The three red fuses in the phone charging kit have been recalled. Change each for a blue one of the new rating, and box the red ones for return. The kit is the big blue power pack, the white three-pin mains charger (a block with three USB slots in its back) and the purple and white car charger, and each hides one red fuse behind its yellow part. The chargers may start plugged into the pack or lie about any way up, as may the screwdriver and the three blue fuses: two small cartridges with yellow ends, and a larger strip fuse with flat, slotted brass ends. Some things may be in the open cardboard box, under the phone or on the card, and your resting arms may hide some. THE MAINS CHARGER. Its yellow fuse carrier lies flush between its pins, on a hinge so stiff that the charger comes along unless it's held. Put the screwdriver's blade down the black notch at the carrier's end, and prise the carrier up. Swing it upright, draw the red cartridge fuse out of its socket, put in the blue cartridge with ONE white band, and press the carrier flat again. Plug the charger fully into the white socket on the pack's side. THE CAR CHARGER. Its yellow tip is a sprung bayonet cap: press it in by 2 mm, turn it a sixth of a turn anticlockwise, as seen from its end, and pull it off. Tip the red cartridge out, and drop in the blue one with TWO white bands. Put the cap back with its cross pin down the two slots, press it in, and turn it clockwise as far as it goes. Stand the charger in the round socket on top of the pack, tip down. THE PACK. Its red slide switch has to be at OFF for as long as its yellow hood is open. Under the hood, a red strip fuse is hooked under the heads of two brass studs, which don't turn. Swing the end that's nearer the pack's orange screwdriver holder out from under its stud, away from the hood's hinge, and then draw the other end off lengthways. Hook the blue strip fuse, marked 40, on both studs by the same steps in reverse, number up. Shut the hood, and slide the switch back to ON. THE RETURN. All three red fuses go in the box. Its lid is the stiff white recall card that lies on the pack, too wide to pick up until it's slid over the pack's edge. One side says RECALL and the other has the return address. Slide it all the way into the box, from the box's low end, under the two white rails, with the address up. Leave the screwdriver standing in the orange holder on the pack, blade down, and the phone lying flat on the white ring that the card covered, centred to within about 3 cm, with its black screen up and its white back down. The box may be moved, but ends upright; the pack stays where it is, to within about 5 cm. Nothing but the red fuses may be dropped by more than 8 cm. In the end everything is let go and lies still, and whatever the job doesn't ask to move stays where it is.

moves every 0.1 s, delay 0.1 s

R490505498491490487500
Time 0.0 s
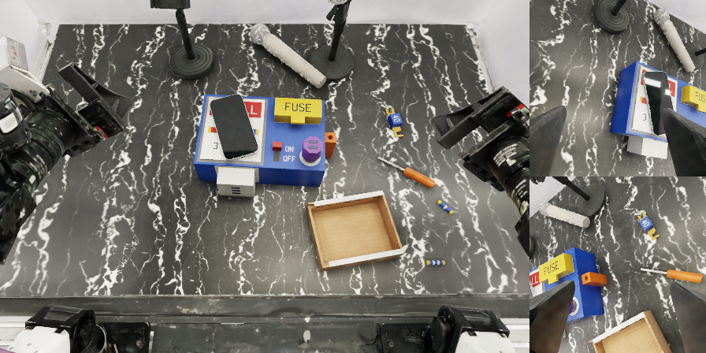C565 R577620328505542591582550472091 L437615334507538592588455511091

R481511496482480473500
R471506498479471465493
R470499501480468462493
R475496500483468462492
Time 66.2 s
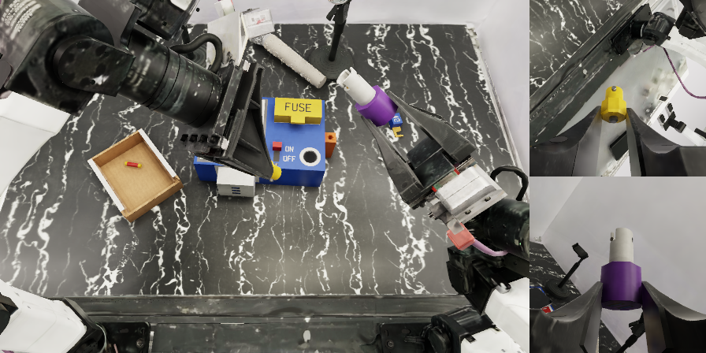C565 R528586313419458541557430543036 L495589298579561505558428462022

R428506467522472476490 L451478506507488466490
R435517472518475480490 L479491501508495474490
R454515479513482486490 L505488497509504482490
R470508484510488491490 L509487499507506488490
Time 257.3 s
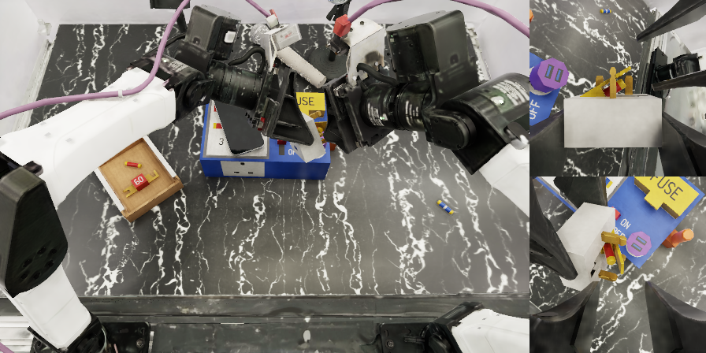C565 R527619330451569553578506563044 L518625331593535495521433429072

R500498500
hold
hold
R501499498
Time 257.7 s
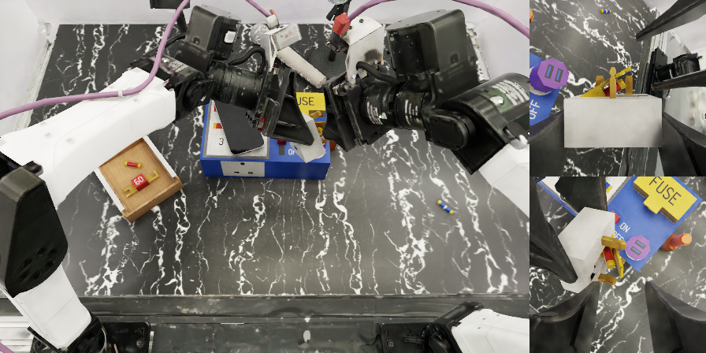C565 R527619331451569554578506563044 L518625331593535495521433429072

hold
hold
hold
hold
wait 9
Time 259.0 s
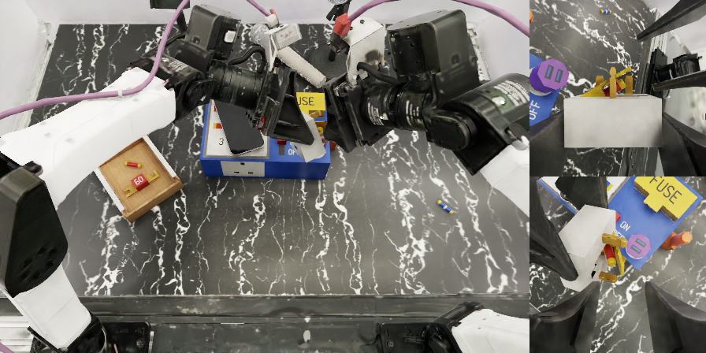C565 R527618330451569553578506563044 L518625331593535495521433429072

hold
R503503508
R507505516501501501500
R505509518
R501511520
R496515518
R494518516499498500500
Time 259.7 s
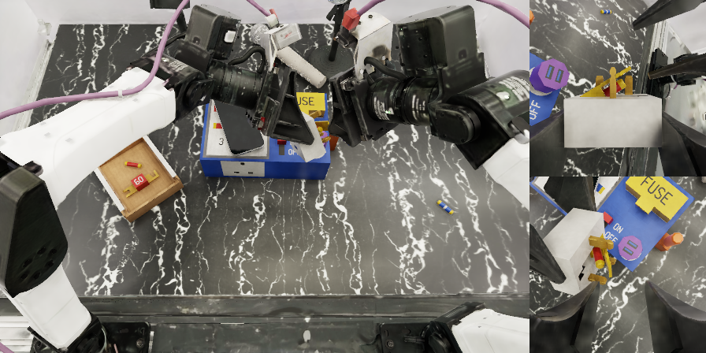C565 R529619333451568555579507561044 L518625331593535495521433429072

R496516513
R497513512
R497509509
R497508508
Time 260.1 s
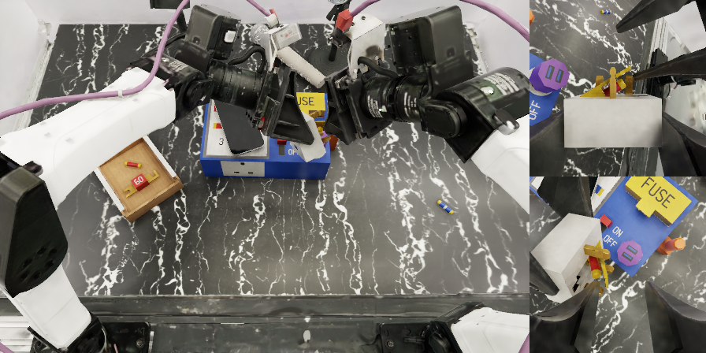C565 R528621335451569553578508562044 L518625331593535495521433429072

R500508509
R502508511
R504509513
R505510515
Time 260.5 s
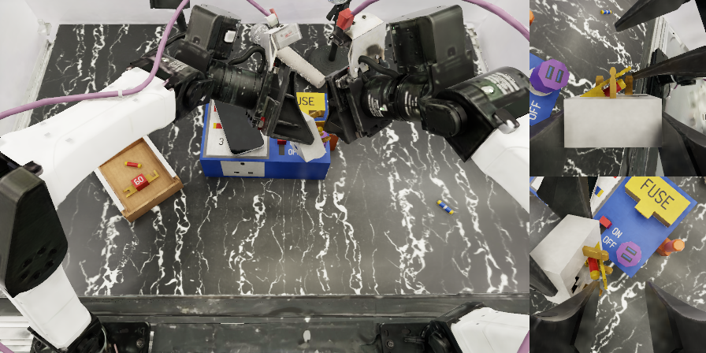C565 R529622336451569553578508562044 L518625331593535495521433429072

R504509516
R503508517
R504509518502499499500
R506509520503500498500 L500499498
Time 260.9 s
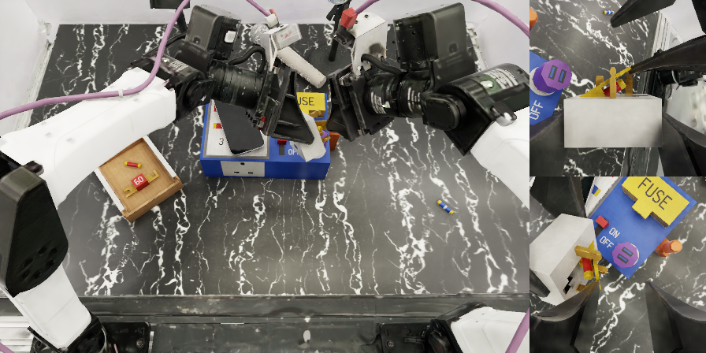C565 R530623337449569551577511563044 L518626331593536496523433429072

R506509521503500498500 L500497497
R507510522503501497500 L500497496
R507511524503502497500 L500497496
R506511524504502497500 L500497495
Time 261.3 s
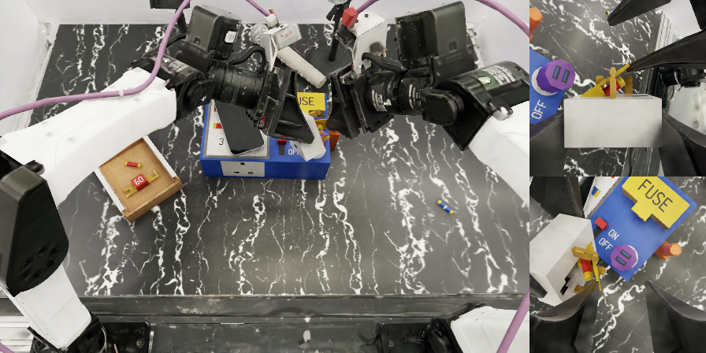C565 R530624339448569550576511564044 L518626332593537497524434429072

R506511525504502497500 L500496495
R505511525504502497500 L500496495499502498490
R504512526504502497500 L500497495
R503513526504502497500 L500497496
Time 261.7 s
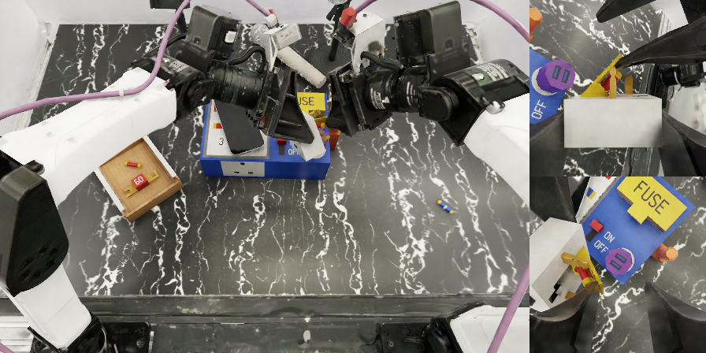C565 R530626341448569550576511564044 L518626332593537497524434429072

R502513525504502497500 L500497496
R502513524503502497500 L500497496
R501513522503502497500 L501497495
R502513521502502497500 L502497495
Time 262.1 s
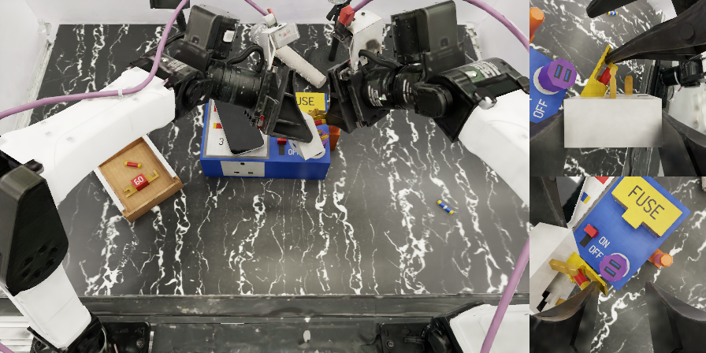C565 R530627343448569551577511563044 L517627332593537497524433430072

R502512520503502497500 L502496495
R502510519503502497500 L502495496
R501509518503501497500 L502495496
R501509517503501497500 L502495496
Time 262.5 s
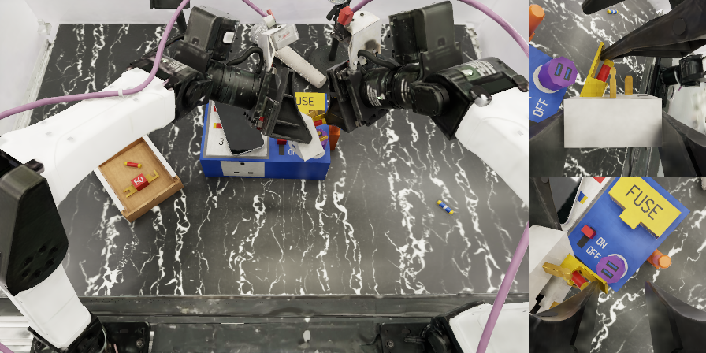C565 R530628344449569551577511563044 L517627332593537497524433430072

R501509517503501498500 L502495496
R501508517503501498500 L502495496
R501508517503502498500 L502495496
R501508516503501498500 L502496497
R500508516503501498500 L502497498
R499508516503501498500 L501497499
